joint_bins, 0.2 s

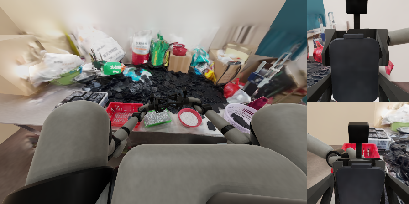R joints -4 36 -16 -98 33 -8 -74, 493 -46 250, 1 100 0, 100 -1 0, 63. L joints -7 16 -25 -73 35 -26 -79, 493 -40 220, -1 -96 28, -100 1 0, 54. Torso joints 678. Base. Camera 64 58 677, 70 0 -72, 0 -100 0

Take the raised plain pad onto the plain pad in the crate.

129 129 128 128 130 128 124 178 128 128 128 128 128 128 127 128 128 128 128 128
